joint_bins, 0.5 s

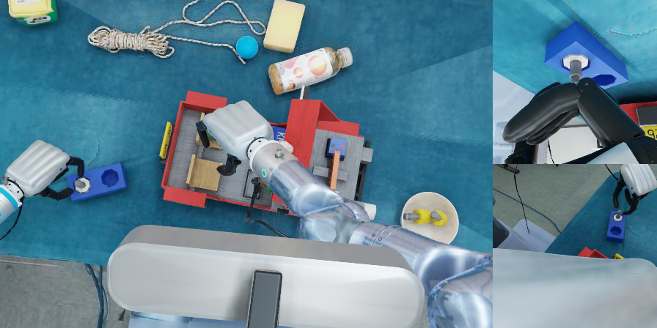R joints 111 -59 -1 -103 2 20 -19, 375 78 256, -51 54 -67, 80 59 -12, 41, tips -34 96 116, -52 127 135, -53 87 95, -55 85 65, -70 83 53. L joints 3 -85 -61 -63 10 -40 106, 321 370 65, -25 -59 -77, 92 -38 0, 29, tips 22 99 116, 44 118 138, 38 76 82, 48 74 63, 62 70 51. Camera 222 6 1112, 17 2 -99, 12 -99 0

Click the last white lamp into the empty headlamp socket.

128 128 128 128 128 128 128 127 128 128 128 128 128 128 128 128 128 128 128 128 128 128 128 125 118 128 140 129 123 134 0 126 130 123 127 120 125 128 128 128 128 128 128 128 128 128
